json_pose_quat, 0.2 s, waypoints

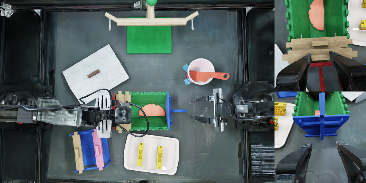R -12 -189 94, -1 90 -43, 100 1 0, 44. L -18 83 131, 1 -46 -89, -100 -1 0, 33. Camera 5 0 900, 7 2 -100, -1 -100 -2
{"right": {"position": [-0.012, -0.189, 0.094], "rotation": [0.379, -0.597, -0.601, -0.373], "gripper": 0.044}, "left": {"position": [-0.018, 0.083, 0.131], "rotation": [0.167, 0.690, -0.683, 0.171], "gripper": 0.033}}

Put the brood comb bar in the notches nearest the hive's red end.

{"right": {"rotation": [0.383, -0.595, -0.596, -0.379]}, "left": {"position": [-0.019, 0.087, 0.125], "rotation": [0.162, 0.694, -0.682, 0.165], "gripper": 0.000}}
